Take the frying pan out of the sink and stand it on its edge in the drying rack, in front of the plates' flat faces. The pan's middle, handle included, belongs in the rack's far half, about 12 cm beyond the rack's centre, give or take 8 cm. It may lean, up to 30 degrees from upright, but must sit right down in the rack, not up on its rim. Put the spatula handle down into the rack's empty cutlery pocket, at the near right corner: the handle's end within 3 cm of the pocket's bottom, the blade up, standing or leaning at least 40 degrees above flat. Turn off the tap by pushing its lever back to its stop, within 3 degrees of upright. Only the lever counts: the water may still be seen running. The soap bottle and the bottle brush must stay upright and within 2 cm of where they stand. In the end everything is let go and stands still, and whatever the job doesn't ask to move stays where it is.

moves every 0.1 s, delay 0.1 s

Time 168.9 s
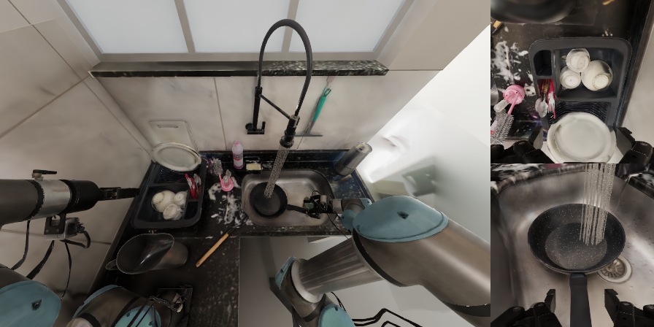C554 R590718321438575525537500593062 L399610298499589546400500497088

R479553511
R481557510
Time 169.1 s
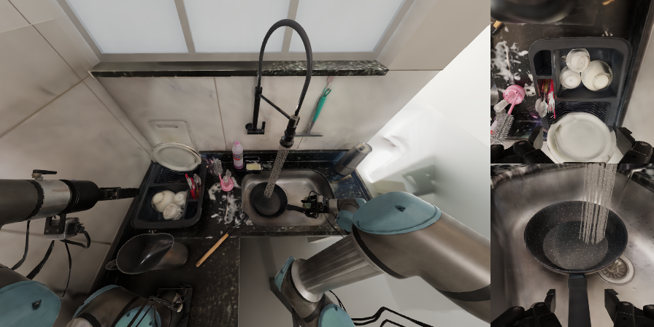C554 R588723323438574525537500593062 L399610298499589546400500497088

R483551507
R485544506
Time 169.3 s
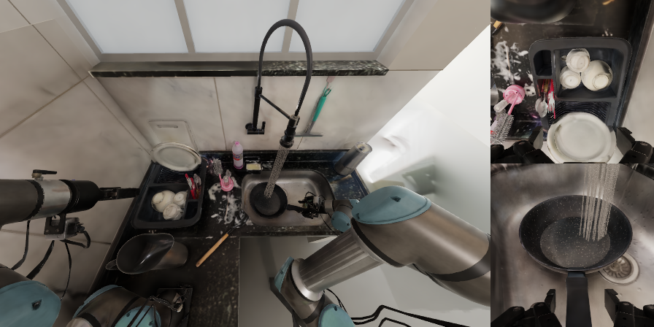C554 R586730324438574525536500593062 L399610298499589546400500497088

R487534504
R489526503
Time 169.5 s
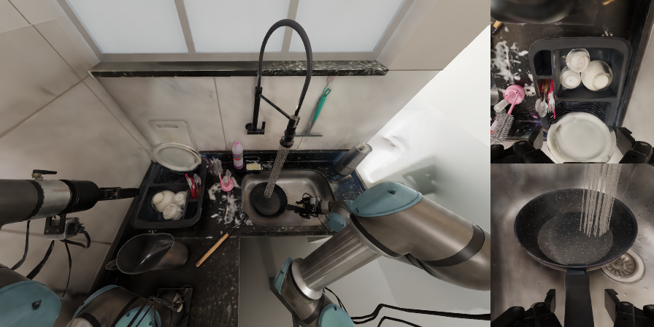C554 R584735325438574525536500593062 L399610298499589546400500497088

R492518502500500501460
R494511501500500501460
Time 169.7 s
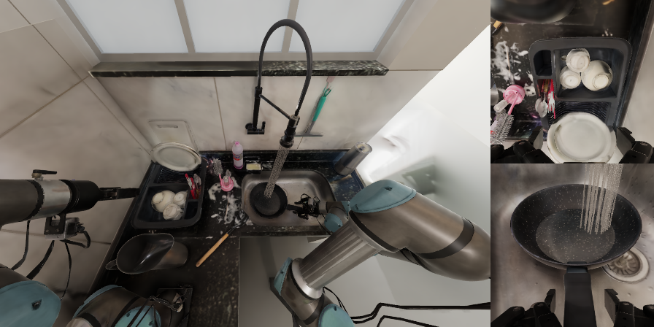C554 R583739325438574525536500593062 L399610298499589546400500497088

R496506501500500501460
R498503501
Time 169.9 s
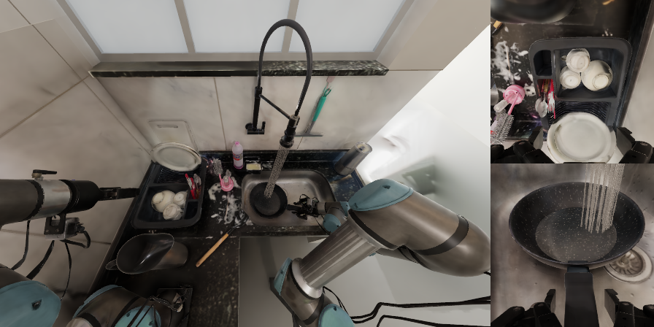C554 R582740325437574524536500593054 L399610298499589546400500497088

R499501501500500500460
R499501501500500500464
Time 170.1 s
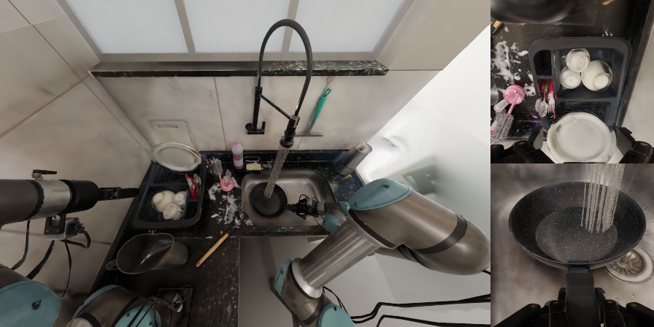C554 R582741326437574524536500593036 L399610298499589546400500497088

R499500500500500499464
R500500500500500500464
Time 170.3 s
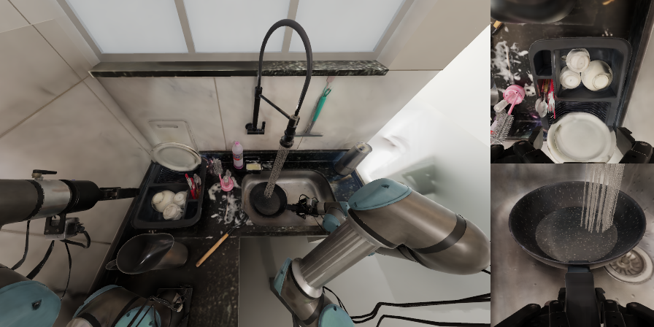C554 R582741326437574525536500593036 L399610298499589546400500497088

R500492500
R500484499
